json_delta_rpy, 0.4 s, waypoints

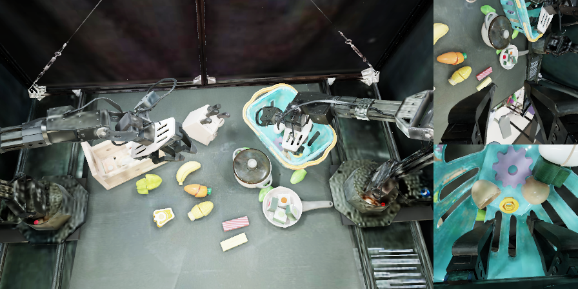R 146 -285 59, -11 -18 -98, 87 -50 -1, 43. L 54 45 258, 1 -69 -72, 3 -72 69, 37. Camera -252 -10 973, 42 -2 -91, -5 -100 0

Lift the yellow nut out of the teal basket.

{"right": {"position": {"x": -4.1, "y": -0.2, "z": -14.9}, "rotation": {"roll": 0.1, "pitch": 0.0, "yaw": -1.9}, "grip": 0.73}, "left": {"position": {"x": -0.3, "y": -1.8, "z": 7.3}, "rotation": {"roll": -1.1, "pitch": -0.7, "yaw": -0.5}, "grip": 0.63}}
